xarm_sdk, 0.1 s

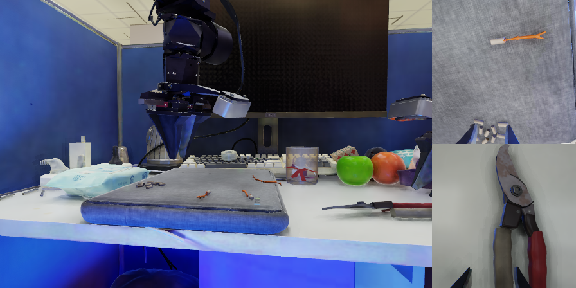R 350 -311 49, 3 59 -81, 100 -7 -1, 28. L 387 48 97, 8 4 -100, -90 43 -6, 23. Camera -35 -12 121, 100 1 -3, 1 -100 0
right.set_servo_cartesian([350.4, -311.0, 49.0, -179.1, -36.3, 85.2])
right.set_gripper_position(268)
left.set_servo_cartesian([387.2, 47.6, 96.6, -176.7, 4.4, -115.3])
left.set_gripper_position(218)

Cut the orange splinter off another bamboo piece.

right.set_servo_cartesian([352.2, -312.0, 49.1, -179.6, -36.0, 85.5])
right.set_gripper_position(254)
left.set_servo_cartesian([380.0, 27.6, 96.4, -177.5, 6.1, -139.4])
left.set_gripper_position(222)
